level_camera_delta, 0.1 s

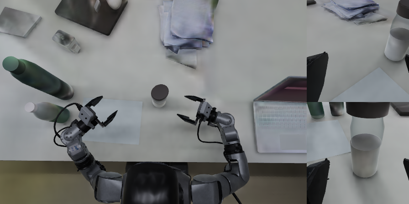R 119 719 135, -91 18 38, 39 1 92, 79. L -185 671 130, 66 24 71, 74 0 -68, 79. Camera 850, -1 98 21, 100 1 0

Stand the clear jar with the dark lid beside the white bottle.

R504500501499502500501 L562515518501530497501
